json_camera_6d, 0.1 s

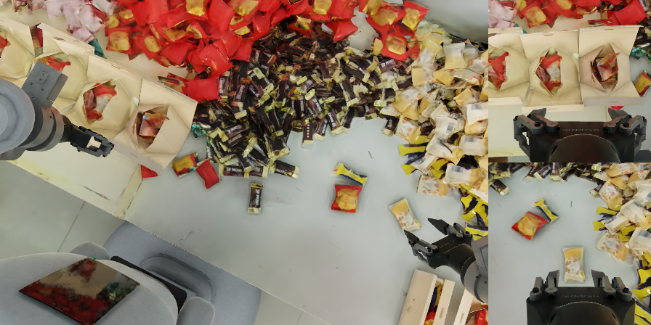R 354 130 903, -19 -28 94, 91 -41 6, 53. L -296 -55 860, 8 1 100, 88 48 -8, 102. Camera 960, 0 -15 -99
{"right": {"position": [0.354, 0.130, 0.903], "rotation": [-0.369, -0.866, -0.337, 0.909, -0.412, 0.064], "gripper": 0.053}, "left": {"position": [-0.296, -0.055, 0.860], "rotation": [0.477, -0.878, -0.030, 0.875, 0.478, -0.078], "gripper": 0.102}}

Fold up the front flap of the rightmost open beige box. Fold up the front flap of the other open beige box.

{"right": {"position": [0.355, 0.130, 0.905], "rotation": [-0.368, -0.866, -0.338, 0.910, -0.411, 0.061], "gripper": 0.052}, "left": {"position": [-0.292, -0.049, 0.860], "rotation": [0.457, -0.890, -0.002, 0.887, 0.456, -0.076], "gripper": 0.102}}
